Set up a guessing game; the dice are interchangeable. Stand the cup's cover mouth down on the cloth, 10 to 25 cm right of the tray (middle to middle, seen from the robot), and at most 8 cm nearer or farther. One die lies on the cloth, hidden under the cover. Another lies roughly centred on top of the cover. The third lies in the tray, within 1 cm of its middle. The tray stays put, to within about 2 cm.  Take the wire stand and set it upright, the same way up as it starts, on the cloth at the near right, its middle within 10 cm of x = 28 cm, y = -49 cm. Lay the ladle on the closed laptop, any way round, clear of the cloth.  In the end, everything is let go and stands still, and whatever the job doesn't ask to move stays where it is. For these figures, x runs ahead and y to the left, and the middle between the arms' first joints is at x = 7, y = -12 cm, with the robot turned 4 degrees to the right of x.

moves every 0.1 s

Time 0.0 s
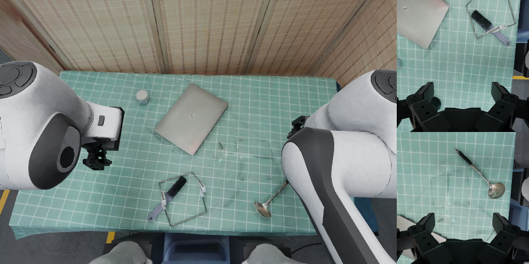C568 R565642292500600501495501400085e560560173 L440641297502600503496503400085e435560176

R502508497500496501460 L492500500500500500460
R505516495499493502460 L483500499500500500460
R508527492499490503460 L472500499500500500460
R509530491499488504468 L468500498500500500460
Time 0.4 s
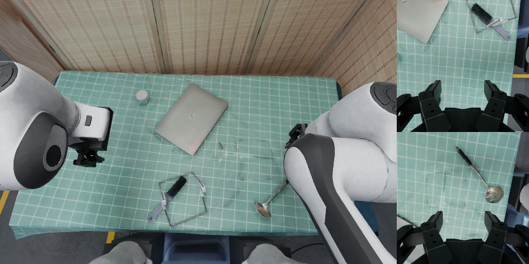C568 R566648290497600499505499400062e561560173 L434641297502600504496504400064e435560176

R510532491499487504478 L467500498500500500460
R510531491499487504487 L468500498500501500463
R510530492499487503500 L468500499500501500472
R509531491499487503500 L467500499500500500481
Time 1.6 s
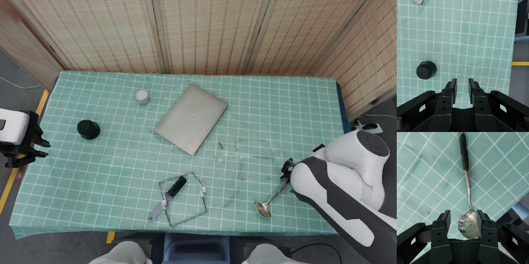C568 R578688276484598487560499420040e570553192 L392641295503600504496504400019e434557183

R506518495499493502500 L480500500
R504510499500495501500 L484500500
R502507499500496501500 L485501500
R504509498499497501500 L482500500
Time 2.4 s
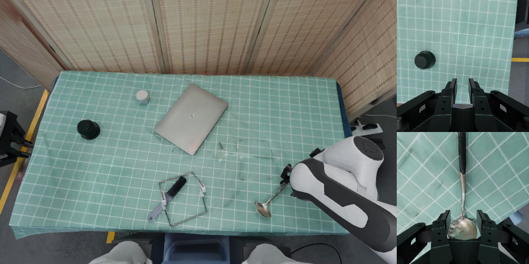C568 R581695274483597484567500426040e572552201 L381641295503600504496504400019e432555187

L491501500
L491500500
L492500501
L494500501
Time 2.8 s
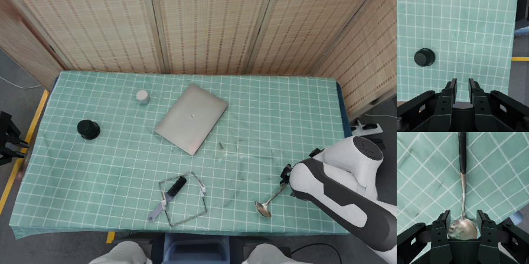C568 R580695274483597484567500426040e572552201 L378641295503600504496504400019e432555188

L497501500
hold
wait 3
R499509499
R498517498
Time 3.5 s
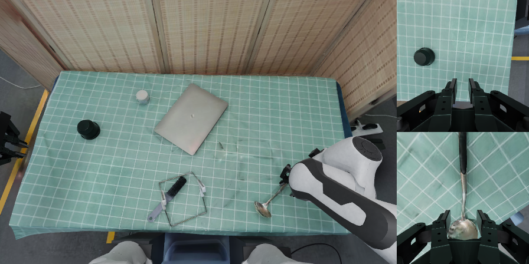C568 R580697274483597484567500426040e572552204 L378641295502600504496504400019e432555188

R496528496
R494531496
R494532496
R495530496
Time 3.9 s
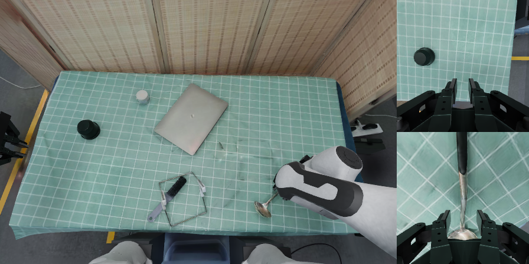C568 R578710272483597484567500426040e570552220 L378641295502600504496504400019e432555188

R496522498500500500460
R496516499500500501460
R498506501500500501464
R499501501500500500473
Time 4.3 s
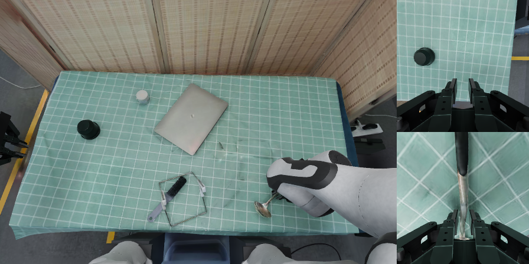C568 R577715271483597484567500426014e566554231 L378641295502600504496504400019e432555188

R499498501500500500482
R499499500500500500490
R500500500500500500490
R500500500500500500490
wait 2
R499492500
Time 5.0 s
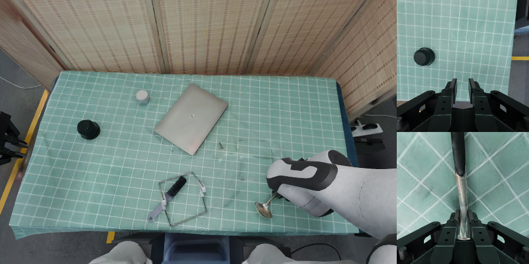C568 R577715271483597484568499426011e567554229 L378641295502600504496504400019e432555188

R499484500
R499470499
R501463498
R501469498
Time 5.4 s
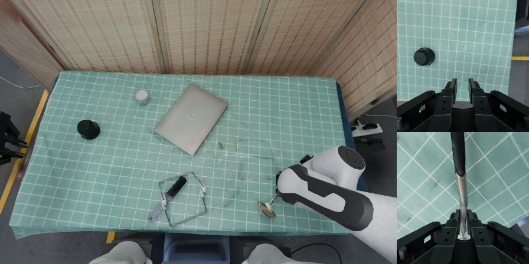C568 R577705272482597484567500426011e572552212 L378641295502600504496504400019e432555188

R500480499
R499494499
R500498499
hold
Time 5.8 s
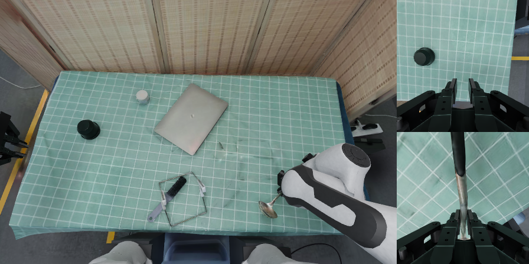C568 R577700272483597484567500426011e573552205 L378641295502600504496504400019e432555188

hold
hold
hold
hold
hold
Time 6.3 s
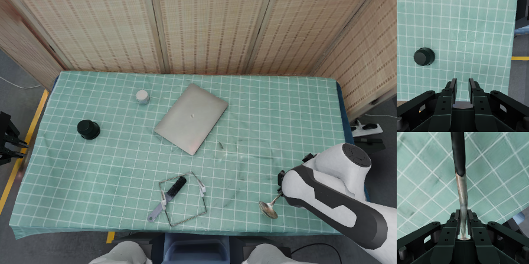C568 R577700271483597484567500426011e573552205 L378641295502600504496504400019e432555188

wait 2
R494500506500499500490
R487500512500497500490
R478501521500495501490
R475502524500495500490
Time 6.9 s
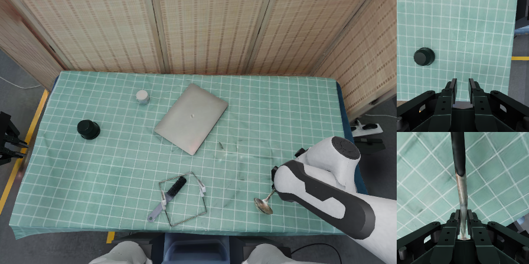C568 R571700277484597483571500430011e572552209 L378641295502600504496504400019e432555188

R474503525500495500490
R475502524500495500490
R475502524500495501490
R475501524500494501490
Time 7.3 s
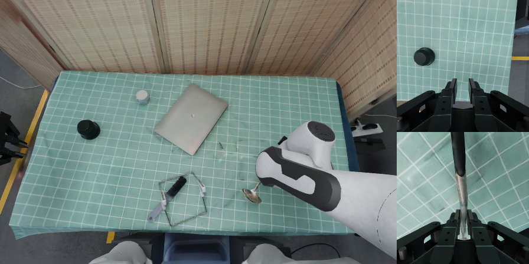C568 R560701286485597482577500436011e567552220 L378641295502600504496504400019e432555188

R474502523500494500490
R475502524499495500490
R475502524499495500490
R475501524500494501490
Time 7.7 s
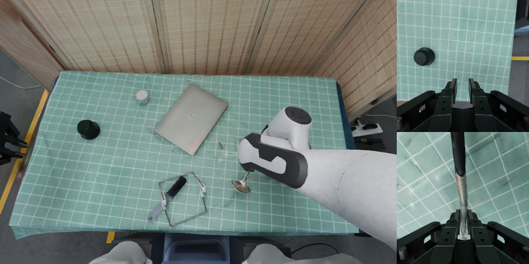C568 R550701296487597480582499443011e561553229 L378641295502600504496504400019e432555188

R474501523500494501490
R474502523500495501490
R475502525499495500490
R474502524500495500490
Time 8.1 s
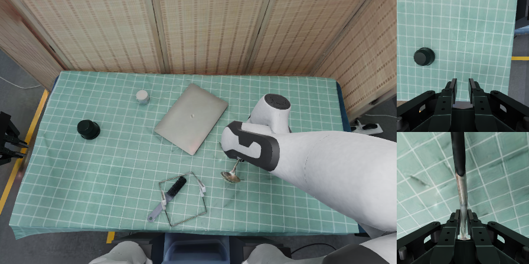C568 R539701305489597480587500450011e555556236 L378641295502600504496504400019e432555188

R474502523500494500490
R474502523500494501490
R475502524499495501490
R475502525499495500490
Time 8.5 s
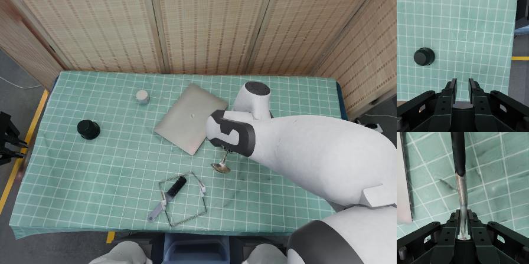C568 R529702315490597479590500457011e549559243 L378641295502600504496504400019e432555188

R474502523500494500490
R474502523500494500490
R475502523500494500490
R476502524499494500490
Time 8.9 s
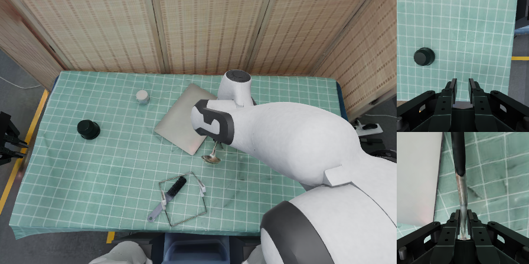C568 R518702324492597478594500465011e543564250 L378641295502600504496504400019e432555188

R475502524499494500490
R475502524499494500490
R475502524500494500490
R474502523500494500490
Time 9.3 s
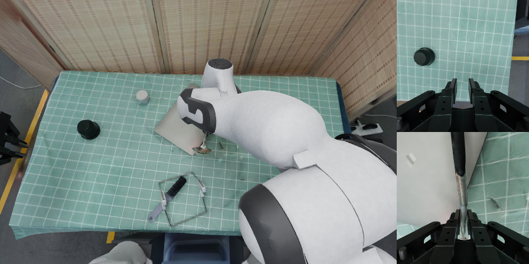C568 R508702334494597477596500474011e538570256 L378641295502600504496504400019e432555188

R474503523500495500490
R475502524500495500490
R477502523500494500490
R479502519499495500490
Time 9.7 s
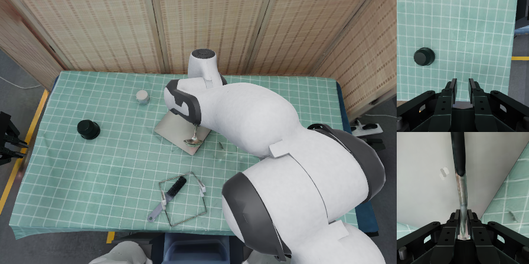C568 R499703342495597477598500480011e534575261 L378641295502600504496504400019e432555188

R484502514499496500490
R491508510
R495513505
R496514504
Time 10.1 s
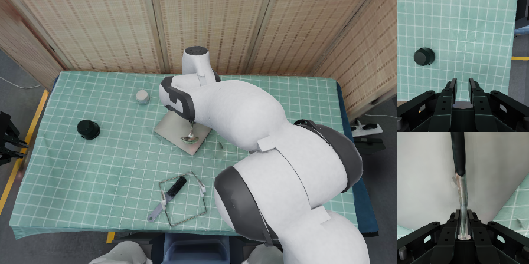C568 R495706346496597476599500484011e531581265 L378641295502600504496504400019e432555188

R495511504500499500490
R495507504
R497507502
R499509501
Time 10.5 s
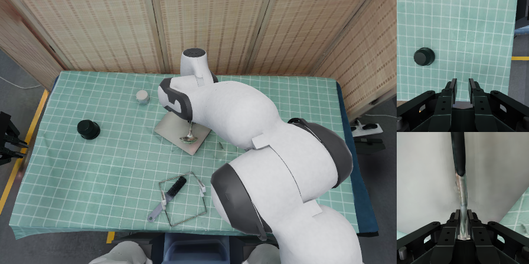C568 R494708347497597476599499484011e530583267 L378641295502600504496504400019e432555188

R499509500
R499508501
R498505501
R498503501
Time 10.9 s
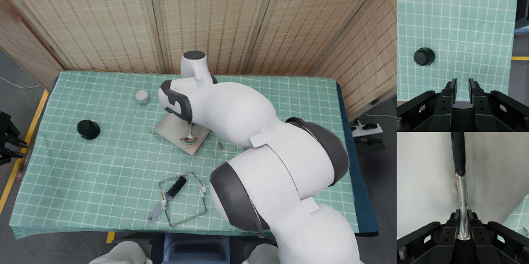C568 R494711347497597476599499484011e530584268 L378641295502600504496504400019e432555188

R498502501
R499502501
R499502501
hold
hold
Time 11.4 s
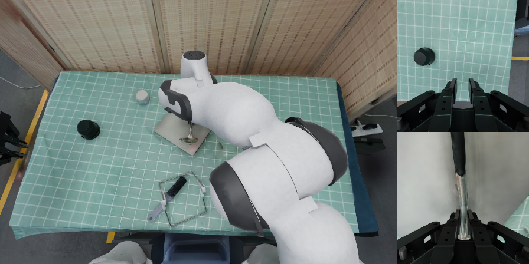C568 R493711347497597476599500484011e530584268 L378641295502600504496504400019e432555188

hold
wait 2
R500500500500500500524
R500500500500500500524
R500500500500500500523
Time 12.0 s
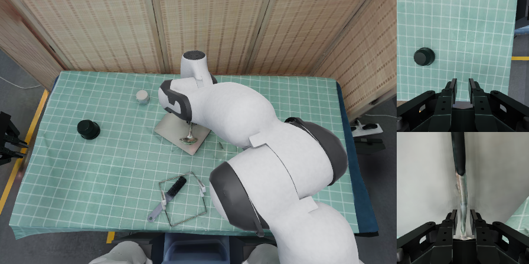C568 R493711347496597476599500484025e530584268 L378641295502600504496504400019e432555188

R500500500500500500514
R500490500500500500505
R500481500
R494472498501498500500
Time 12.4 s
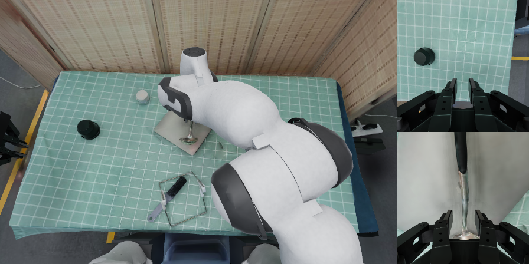C568 R493708347496597476599501485034e531583267 L378641295502600504496504400019e432555188

R489471497503497500500
R477483494505494501540
R470493494507491502540
R467501495507490502540
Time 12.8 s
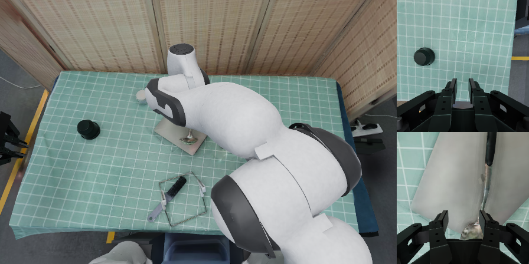C568 R482700346495598483600504496051e529579262 L378641295502600504496504400019e432555188

R468500496507491502538
R469497497507492502530
R469498497507492502521
R468498495507491502512
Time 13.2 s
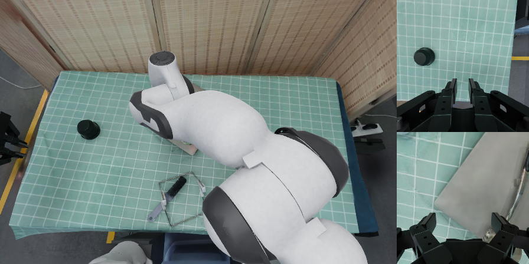C568 R469699345493599491599507508082e526579260 L378641295502600504496504400019e432555188

R468498496507491502500
R468499496507491502500
R468499497507491503500
R468499497507491503500
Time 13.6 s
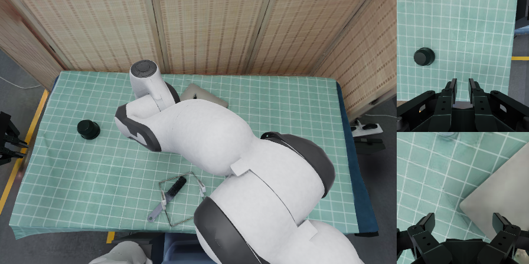C568 R455698343490599500597510522085e523579258 L378641295502600504496504400019e432555188

R468499497507491502500
R467498497507492502500
R466498497507492502500
R467498497507491502500
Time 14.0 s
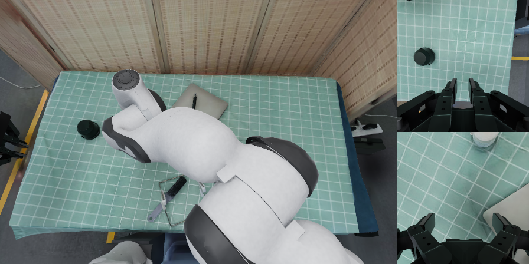C568 R439697341485598510592510538085e518582257 L378641295502600504496504400019e432555188

R467499498507491503500
R467499498507491503500
R467499498507491502500
R466498497507492502500
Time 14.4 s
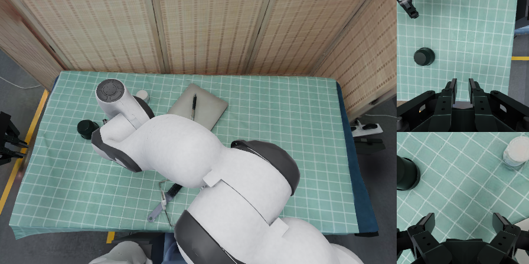C568 R425696340479596517586509551085e514585257 L378641295502600504496504400019e432555188

R465497496507492503500
R467498497507491503500
R467498498507491502500
R466498498507491502500
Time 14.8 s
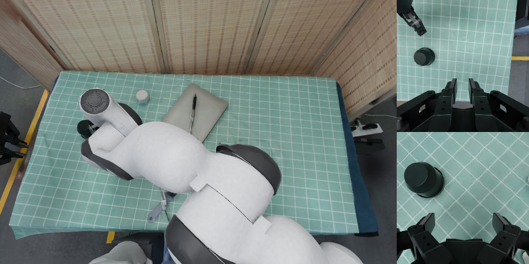C568 R410695338473593524578507563085e509590256 L378641295502600504496504400019e432555188

R465498497507491503500
R466498497507491503500
R469499498507492502500
R480499499504495501500
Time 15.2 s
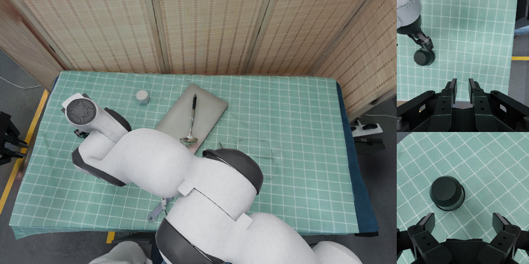C568 R397694336466590528569503572085e505596256 L378641295502600504496504400019e432555188

R484499499503496501500
R486498501504496501500
R483499498504496502500
R486501497503497501500
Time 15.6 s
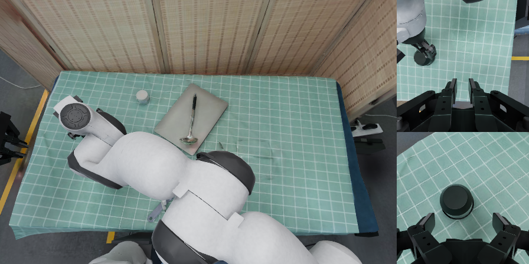C568 R391694336463588530565501576085e502599256 L378641295502600504496504400019e432555188

R491499500502498501500
R494501502
R496505500501499500500
R497508499
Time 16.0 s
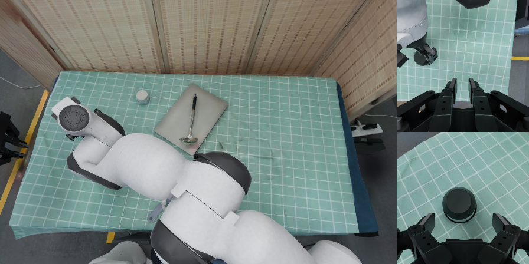C568 R388695336462587531564500577085e501602256 L378641295502600504496504400019e432555188

R496506500501499500500
R497505501
R498504500
R499502500
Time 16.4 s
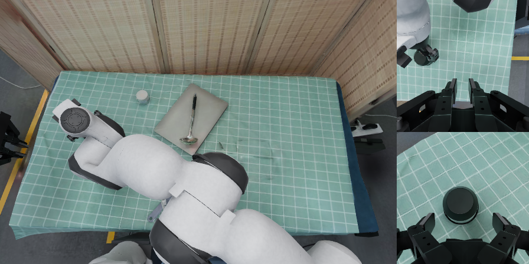C568 R388698336462587531563500578085e501604256 L378641295502600504496504400019e432555188

hold
hold
hold
hold
R496504501
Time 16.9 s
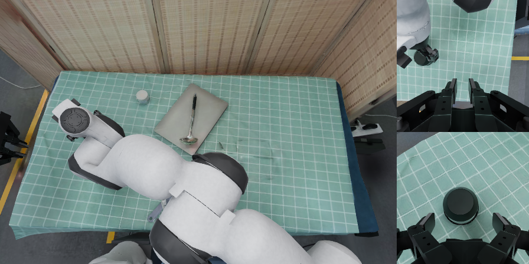C568 R387698336462587531563500578085e500605256 L378641295502600504496504400019e432555188

R492509502
R487517505
R485521507
R487520508
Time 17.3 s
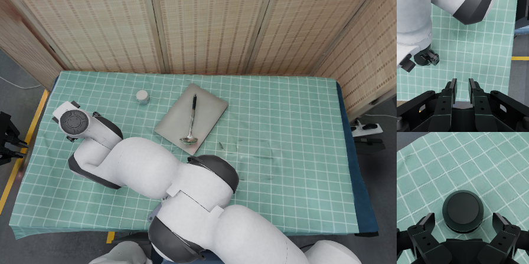C568 R383705338462587531563500578085e498614258 L378641295502600504496504400019e432555188

R489517508
R492511506
R493509504
R496504501500499501460
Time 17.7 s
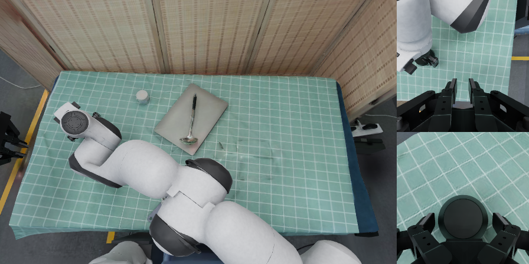C568 R380710340462587532563500577085e496623258 L378641295502600504496504400019e432555188

R498501500500499501460
R500498500500499500460
R500499500500500500460
R500500499500500500460
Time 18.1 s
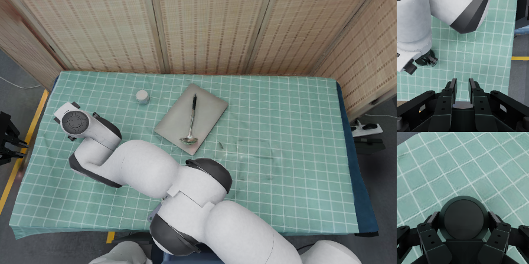C568 R380710340461587532563500578069e496624259 L378641295502600504496504400019e432555188

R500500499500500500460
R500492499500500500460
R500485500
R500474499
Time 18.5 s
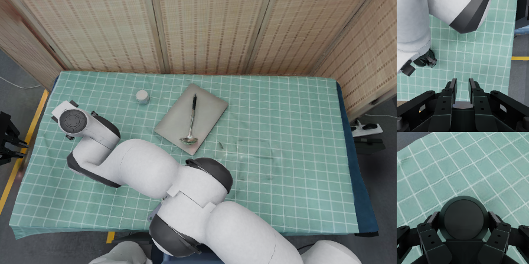C568 R380707340461586532563500578069e496622258 L378641295502600504496504400019e432555188

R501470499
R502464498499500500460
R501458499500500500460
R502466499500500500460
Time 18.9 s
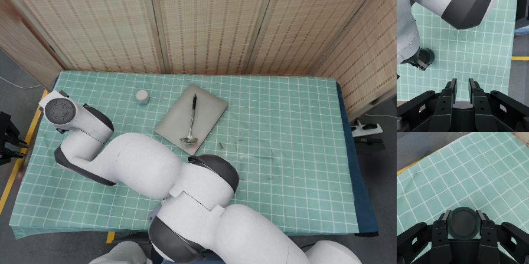C568 R379690341461586532563500578033e498612258 L378641295502600504496504400019e432555188

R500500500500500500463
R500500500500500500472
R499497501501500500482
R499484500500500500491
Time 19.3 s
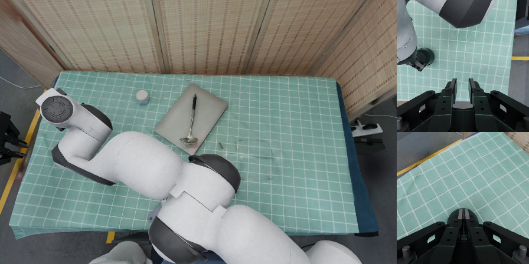C568 R379687341461586533563499578002e499611257 L378641295502600504496504400019e432555188

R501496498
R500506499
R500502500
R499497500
